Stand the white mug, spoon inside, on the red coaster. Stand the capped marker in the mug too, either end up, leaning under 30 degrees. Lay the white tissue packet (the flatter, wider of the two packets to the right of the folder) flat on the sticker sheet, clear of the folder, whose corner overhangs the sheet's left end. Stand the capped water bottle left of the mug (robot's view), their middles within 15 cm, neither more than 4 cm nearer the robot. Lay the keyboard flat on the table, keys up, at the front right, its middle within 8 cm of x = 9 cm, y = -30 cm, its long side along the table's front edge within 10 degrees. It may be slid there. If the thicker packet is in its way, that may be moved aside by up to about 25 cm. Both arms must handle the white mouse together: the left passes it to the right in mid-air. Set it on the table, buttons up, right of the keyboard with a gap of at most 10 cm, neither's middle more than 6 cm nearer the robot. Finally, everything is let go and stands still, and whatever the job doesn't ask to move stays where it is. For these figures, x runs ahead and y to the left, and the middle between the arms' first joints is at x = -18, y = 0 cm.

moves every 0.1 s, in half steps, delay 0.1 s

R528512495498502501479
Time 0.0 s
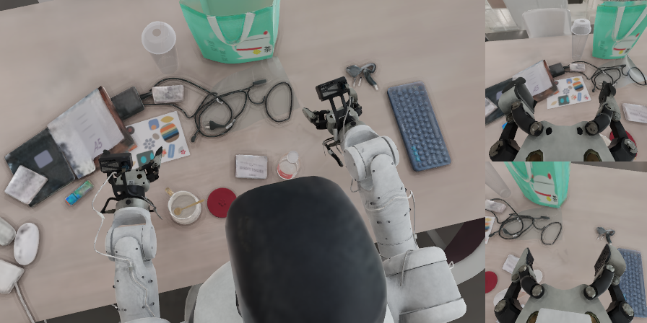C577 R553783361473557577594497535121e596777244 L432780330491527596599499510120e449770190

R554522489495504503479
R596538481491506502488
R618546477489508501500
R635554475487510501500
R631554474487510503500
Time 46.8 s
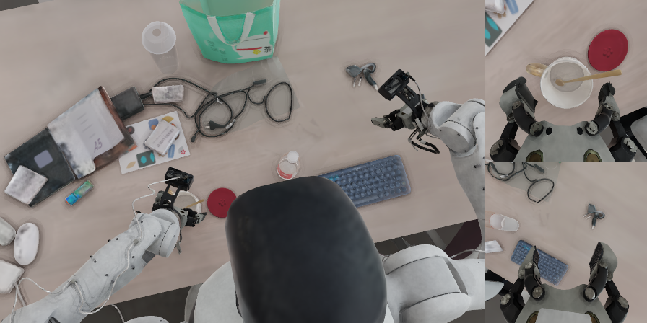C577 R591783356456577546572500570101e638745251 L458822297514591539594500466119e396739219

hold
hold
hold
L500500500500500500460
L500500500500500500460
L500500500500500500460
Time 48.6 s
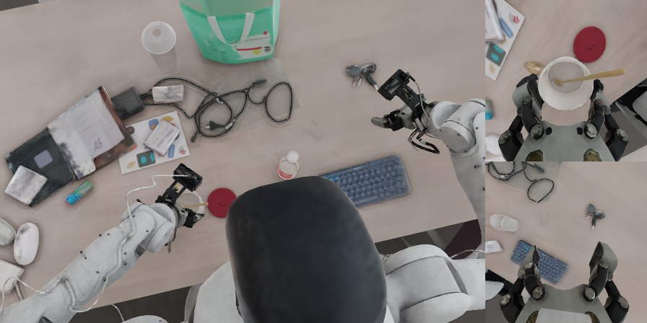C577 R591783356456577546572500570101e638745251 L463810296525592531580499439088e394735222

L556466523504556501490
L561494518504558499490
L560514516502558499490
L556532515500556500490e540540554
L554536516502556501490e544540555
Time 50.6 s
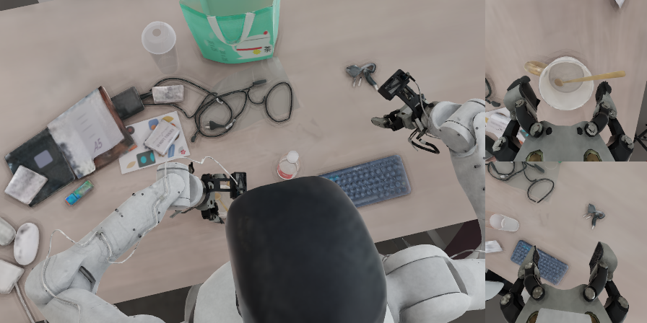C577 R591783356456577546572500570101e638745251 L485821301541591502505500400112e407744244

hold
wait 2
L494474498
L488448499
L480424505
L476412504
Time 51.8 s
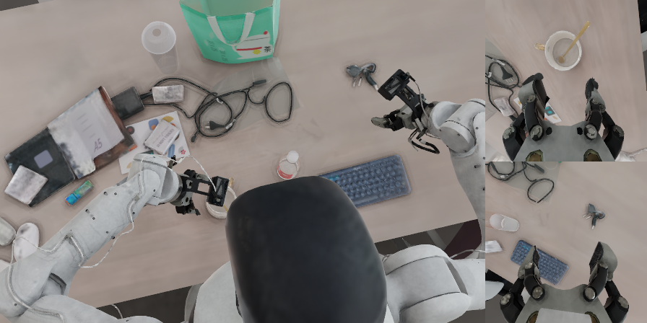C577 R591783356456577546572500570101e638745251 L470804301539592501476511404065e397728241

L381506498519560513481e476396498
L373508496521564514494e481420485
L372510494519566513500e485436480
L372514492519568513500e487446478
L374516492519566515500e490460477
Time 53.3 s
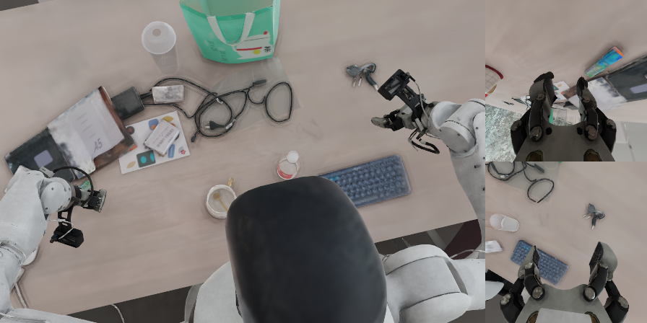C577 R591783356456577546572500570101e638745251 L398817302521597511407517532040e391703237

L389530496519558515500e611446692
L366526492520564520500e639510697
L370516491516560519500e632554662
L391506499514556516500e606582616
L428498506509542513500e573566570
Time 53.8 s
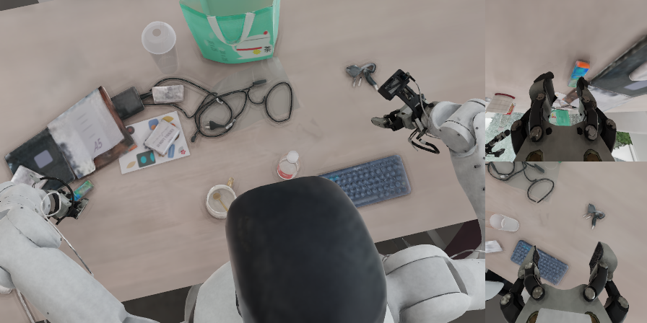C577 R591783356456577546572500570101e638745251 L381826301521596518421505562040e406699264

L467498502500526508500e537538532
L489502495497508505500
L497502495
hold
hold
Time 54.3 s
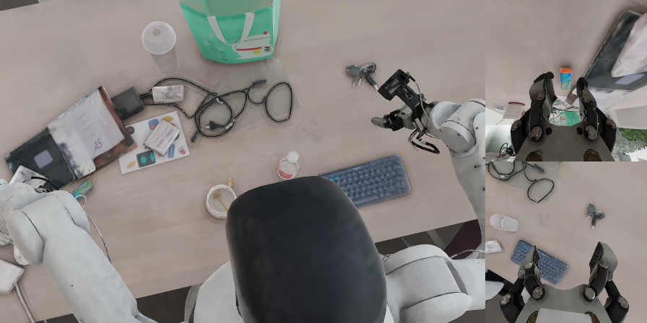C577 R591783356456577546572500570101e638745251 L375825302519597517431500572040e414706272

hold
L505518503
L511536505
L512538503
L506530502e518544509
L503520503e524540512
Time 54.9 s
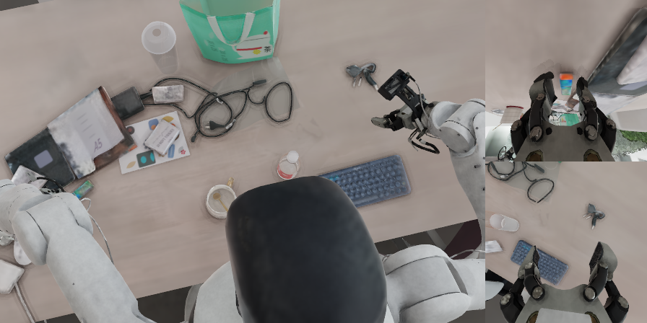C577 R591783356456577546572500570101e638745251 L376831303519597518431500572040e414711272

L500518494
L500510494498502499469
L501504498501502498469
L499500498500500500481
L499500498500500500485
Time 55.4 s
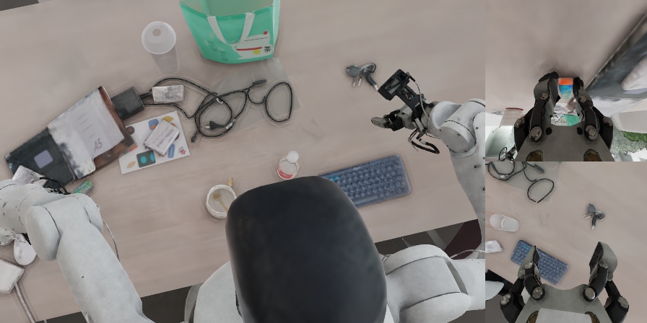C577 R591783356456577546572500570101e638745251 L376833303519597518432500573025e417715273

L501500498500500500485
L500500500500500500485
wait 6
L500478500
L502456501
L524444502489484493490
L547442502479468486490e541454531
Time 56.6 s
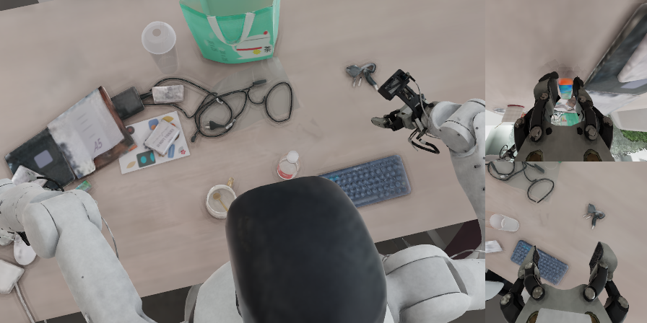C577 R591783356456577546572500570101e638745251 L377828302520597516430503571025e418711274

L569442505473460483490e548454531
L577446499467458483490
L586448502468456481490
L588450502470458482490e469416475
L606442507469450475490e472424474
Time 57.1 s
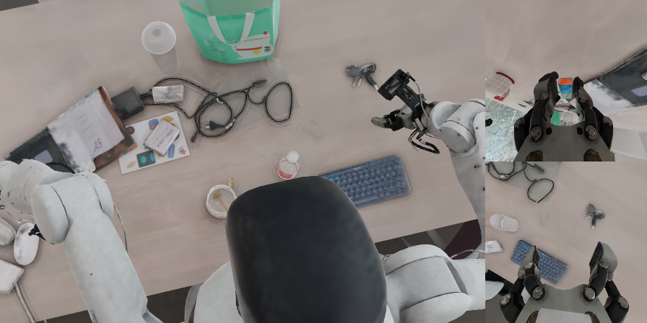C577 R591783356456577546572500570101e638745251 L393816301529596500411527538025e425698279

L623438511466446473490e489436481
L626438508462446472490e489446481
L625438503462444470490
L621442504464446472490
L604452504467454477490
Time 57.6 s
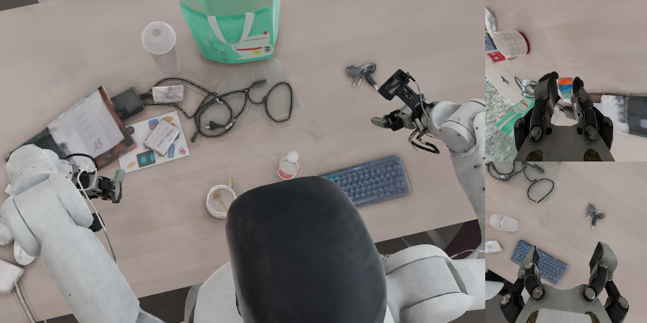C577 R591783356456577546572500570101e638745251 L419803302550586491414548484025e421685274

L597458502469456477490e481474479
L597458502470456480490e481476477
L600458503471454478490
L601460501469456477490
L598464498468456479490
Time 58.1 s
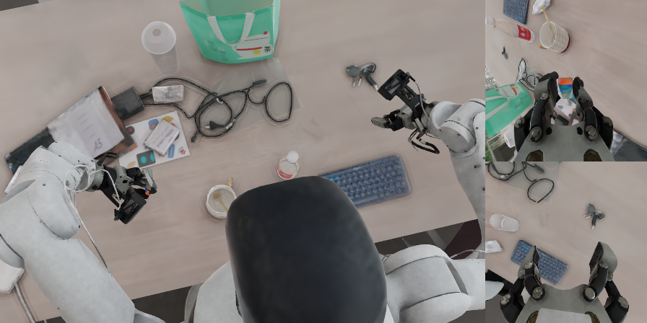C577 R591783356456577546572500570101e638745251 L444792303569572494442550436025e419678270

L599464499468456479490
L599466499468456479490
L599468499468456479490e483488479
L602472497468456479490e478494480
L604472498469454477490
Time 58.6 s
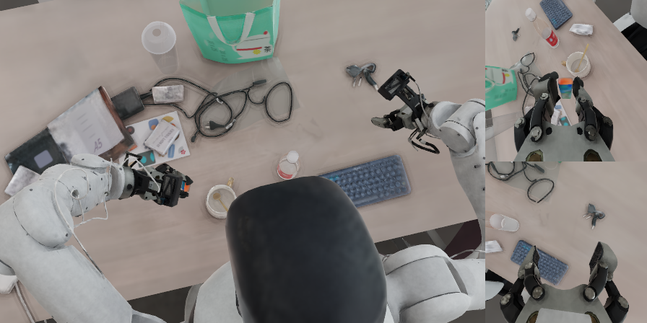C577 R591783356456577546572500570101e638745251 L469784304581558508484534407025e418675267

L605482494466456479490
L605490492466458479490
L587514491470462480490
L567536490473466483490e482564514
L534552490484482490490e484566512
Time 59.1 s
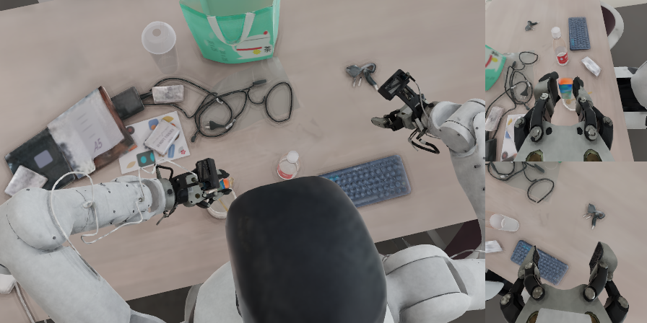C577 R591783356456577546572500570101e638745251 L492783306583548527528506404025e416679268

L513554491493496494490
L499558498
L501558498
L499554496
L495552495e495550503
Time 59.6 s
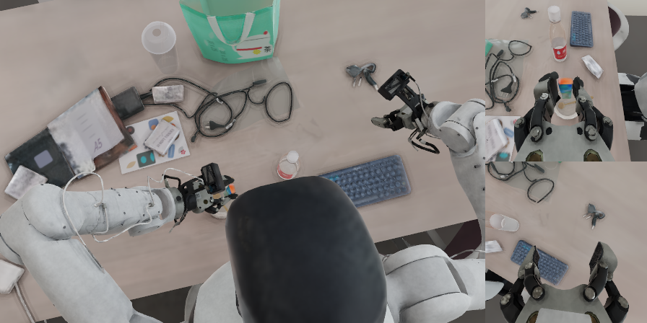C577 R591783356456577546572500570101e638745251 L494797305583547529533500406025e415693271

L493546496e492546498
L490542497
L493534496
L495528495
L499522496
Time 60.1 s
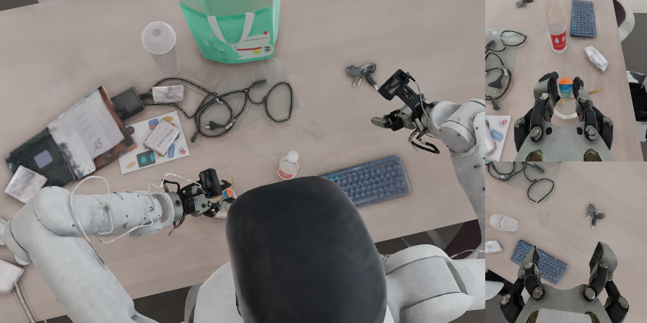C577 R591783356456577546572500570101e638745251 L492807304583547529533500406025e414703272

L501518498
L501510498
hold
hold
hold
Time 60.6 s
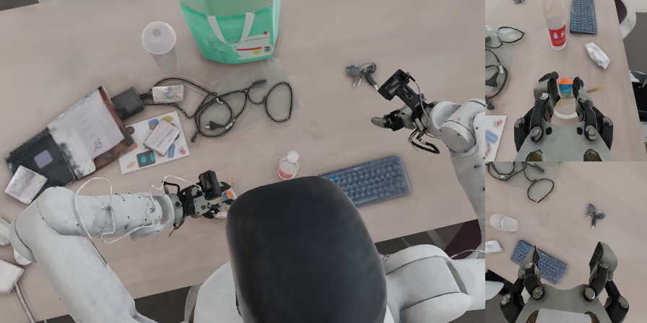C577 R591783356456577546572500570101e638745251 L492810303584547529533500406025e415706272

L502500501502500501514
L502500501502500501514
L502500501500500500511
hold
hold
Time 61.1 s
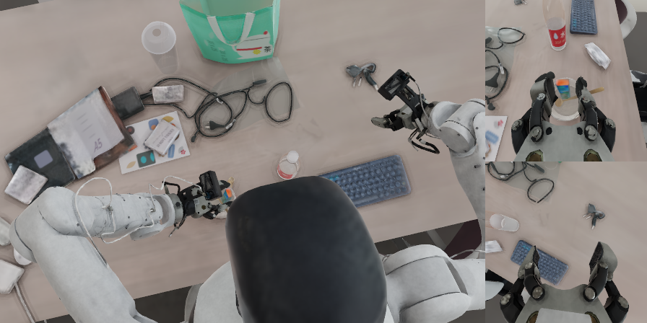C577 R591783356456577546572500570101e638745251 L492810303584547529533500405037e415705272

hold
hold
L496474499
L492448498
L490424497
L489414495
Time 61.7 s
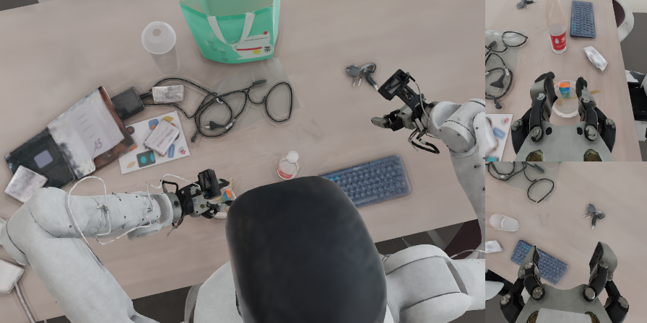C577 R591783356456577546572500570101e638745251 L491804303583547529533500406037e414699271

L507412506497502510540e482418466
L525418517495502519540e499414473
L569426538492504529540
L597444548489508543531
L615458550490512547519
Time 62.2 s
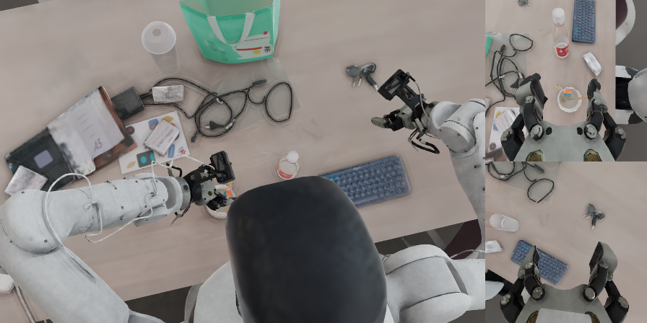C577 R591783356456577546572500570101e638745251 L498787308572564525533499406085e417680268

L616474555490512547508e628462550
L613494558490512547500e632496551
L613506558491510543500
L588516543491506533500
L562520531494504523500
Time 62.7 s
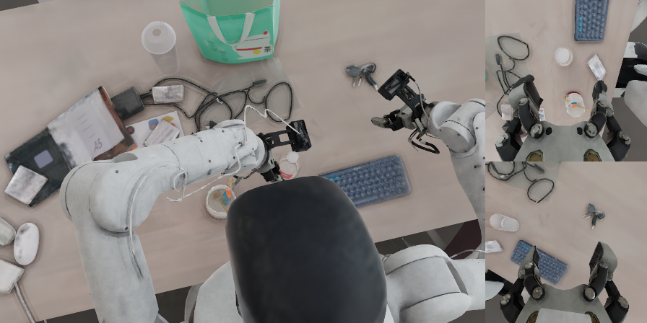C577 R591783356456577546572500570101e638745251 L524785321540591511526500403098e449673280

L527514515499502512500
L511504507e502516507
Le489510503
hold
hold
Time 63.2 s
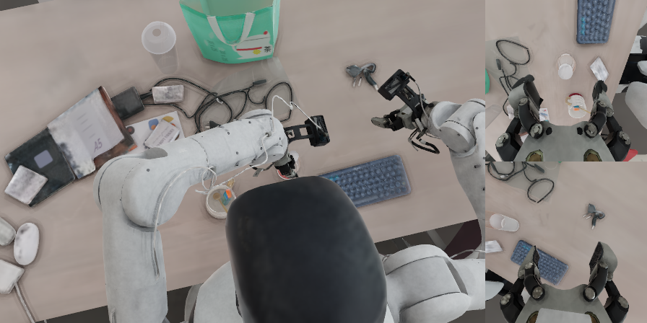C577 R591783356456577546572500570101e638745251 L529788324533594509524501403098e459678283

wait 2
L503524503
L509546504
L508556500
L508554500e496558515
L506550502e490560514
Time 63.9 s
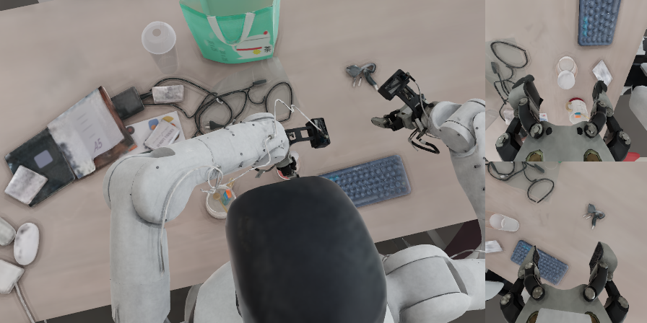C577 R591783356456577546572500570101e638745251 L531796325533594510524502403098e461684285

L511546497
L509542498
L507542498
L502526501e495534505
L500510500e489522503
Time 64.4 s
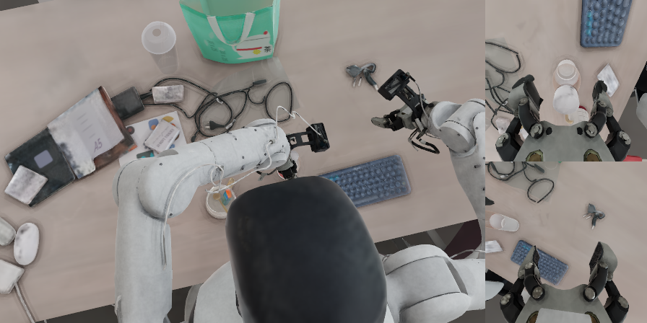C577 R591783356456577546572500570101e638745251 L532806325533594509524501403098e461694287

hold
hold
hold
hold
L500500500500500500460
L500500500500500500460
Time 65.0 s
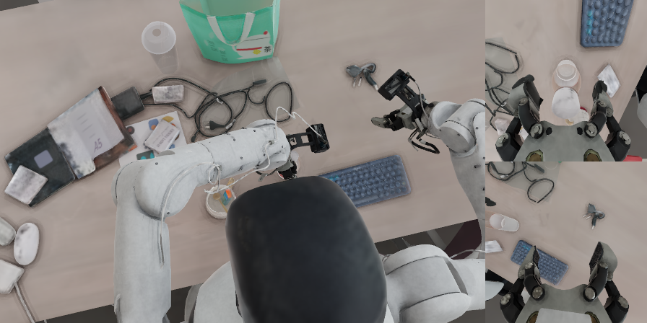C577 R591783356456577546572500570101e638745251 L533807325533594509524501403093e460697287

L500500500500500500460
L500500500500500500468
L500500500500500500480
L500500500500500500486
L500500500500500500487
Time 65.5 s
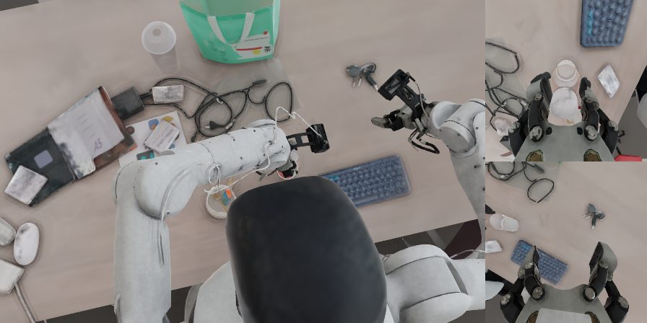C577 R591783356456577546572500570101e638745251 L533807325533594509524501403049e459697287

L500500500500500500488
L500500500500500500489
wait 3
L500478500
L500454500
L486424496501480498490
L472408489501460498490e433448487
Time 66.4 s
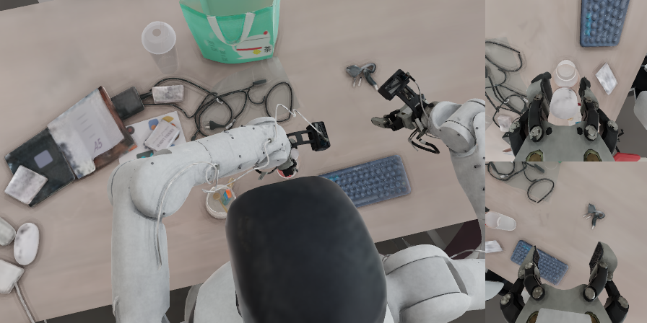C577 R591783356456577546572500570101e638745251 L532801325532594510528501404048e456693286

L444402475500450500490e409444476
L429402463499444498490
L410412458501442498490
L404422457500442500490
L397436451500444500490
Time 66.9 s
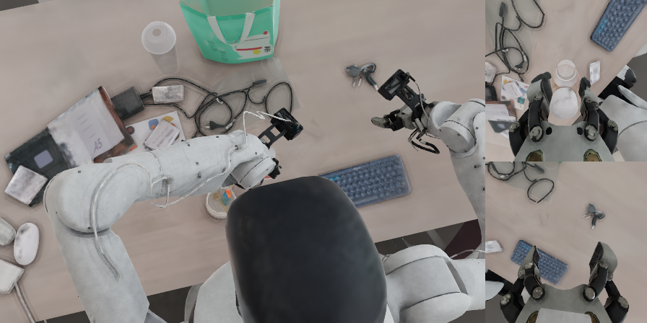C577 R591783356456577546572500570101e638745251 L513778319523594525572501431048e435679278

L395442452502444499490e394494438
L389458451501442498490e395512434
L388472446499442498490
L386496446500442500490
L387512448501442498490
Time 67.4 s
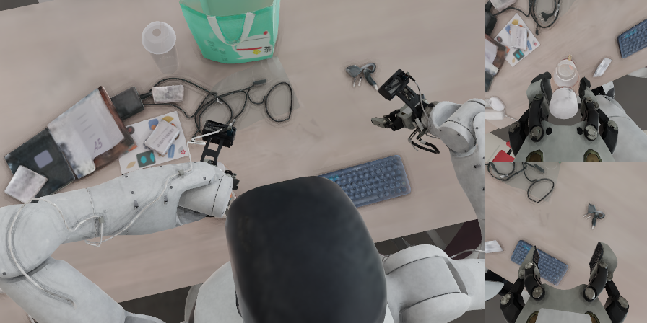C577 R591783356456577546572500570101e638745251 L483768307507594534598501479048e411677263

L392548454500442500490
L398572463501440504490e492488482
L422602467497440503490e494544523
L445620473498440501490
L471620478496448499490
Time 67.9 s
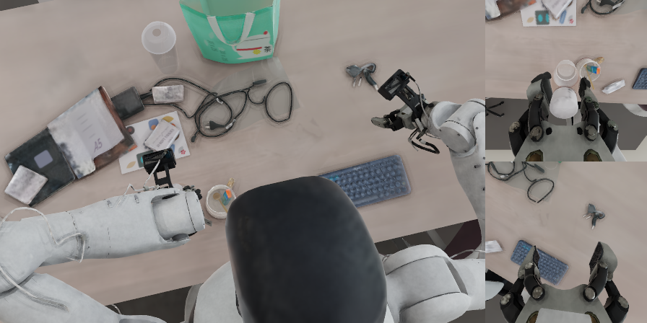C577 R591783356456577546572500570101e638745251 L460784299488593534594500534048e406678257

L488610482496456499490
L498580493498478501490e542530552
L500558494e539506541
L496532499
L496520499
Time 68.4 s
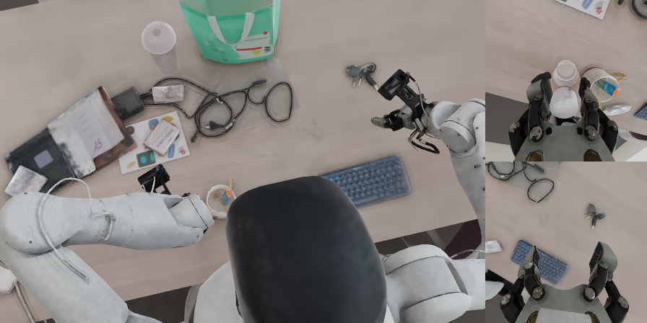C577 R591783356456577546572500570101e638745251 L457804297481594528583500556048e411691268

L499510498
L501504498e511490507
Le511490507
hold
hold
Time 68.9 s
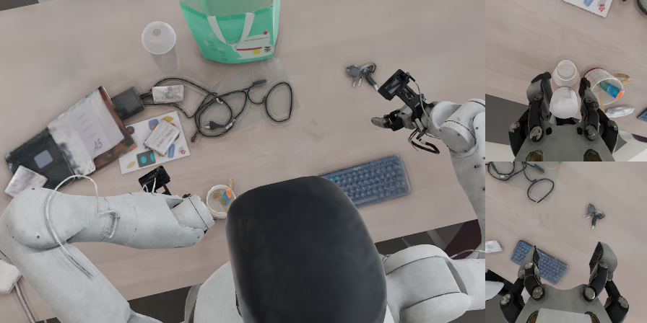C577 R591783356456577546572500570101e638745251 L457806296481594528583501556048e413691270

hold
L500500500500500500533
L498500499500500500533
L500500500500500500523
L500500500500500500506
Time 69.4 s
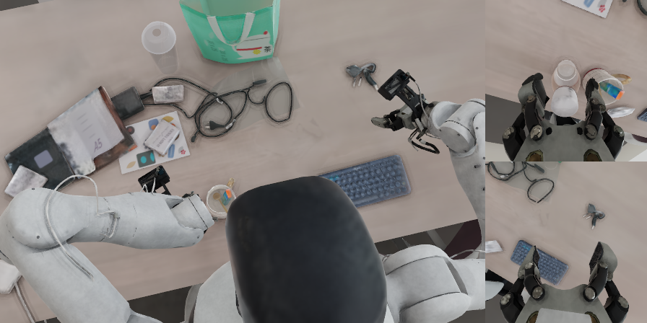C577 R591783356456577546572500570101e638745251 L457806296480594528583501556076e413690270

hold
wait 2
L503472495
L506444491
L510416492
L510404492e503416466
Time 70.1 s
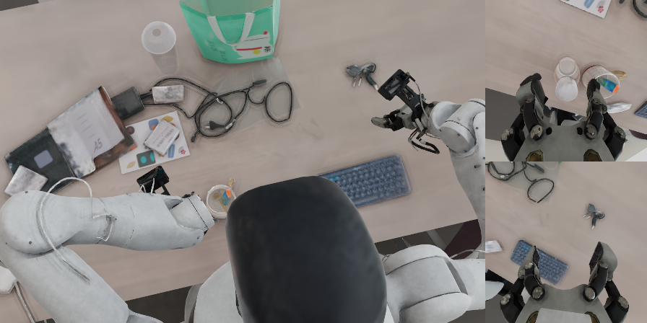C577 R591783356456577546572500570101e638745251 L457799295480594527583501556078e412686267

L484412492506480493500e484420442
L453424492507460487500
L419458485506448483500
L404484481509442482500
L395506473506440483500e429528374
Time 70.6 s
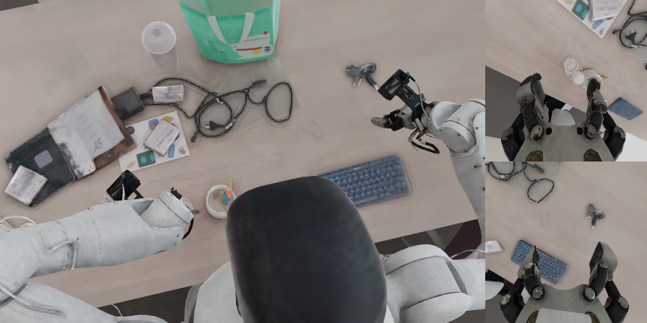C577 R591783356456577546572500570101e638745251 L447783291482595525562491578078e402675247

L396514471505440481500e441544369
L396520471505440481500
L397524473505438481500
L399528476505438481500
L400530478507438481500
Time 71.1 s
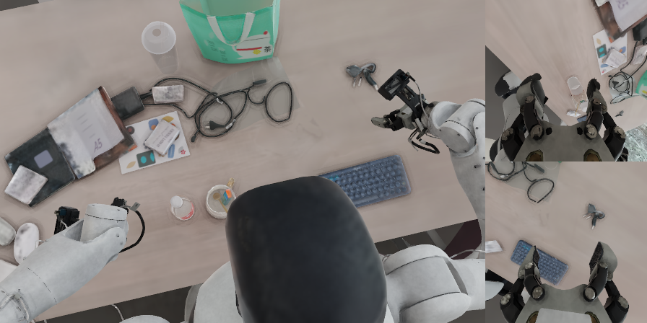C577 R591783356456577546572500570101e638745251 L420787284485597521511481598078e389690214

L404532479507438479500
L408534480510438476500
L398534478509438482500e524524446
L398538472505438481500e508482469
L395540469502442484500
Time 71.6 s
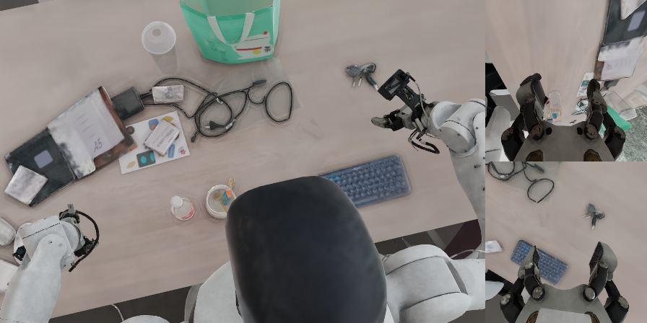C577 R591783356456577546572500570101e638745251 L395795279492597521455478586078e394719188

L395542469505440483500
L400542472505440481500e496484499
L397542475505440483500e486470515
L395544469502442484500
L399548468503440482500
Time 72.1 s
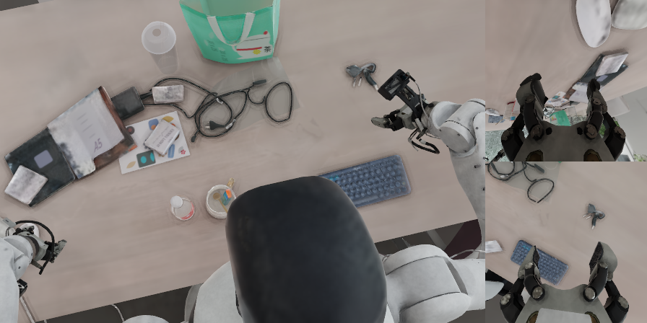C577 R591783356456577546572500570101e638745251 L370806273498597523414486549078e394715187

L402552473502440484500
L404552473502444486500e473466563
L425546477501458490500e490510539
L443538481500468494500
L479520501503482495500
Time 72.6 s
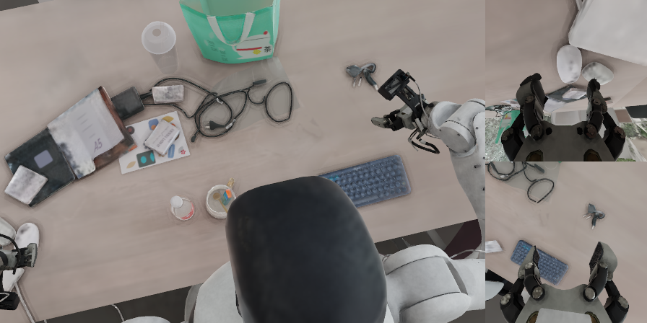C577 R591783356456577546572500570101e638745251 L349818266500597524400498505078e390714196

L496504507503494497500
L499498504
hold
hold
hold
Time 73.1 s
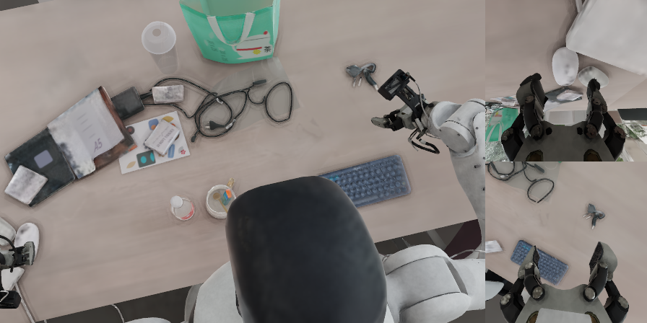C577 R591783356456577546572500570101e638745251 L348820267500597526400500499078e391719197

L502518492500504500500
L500536485500508500500
L500550494
L498552506
L503540513
L501526511
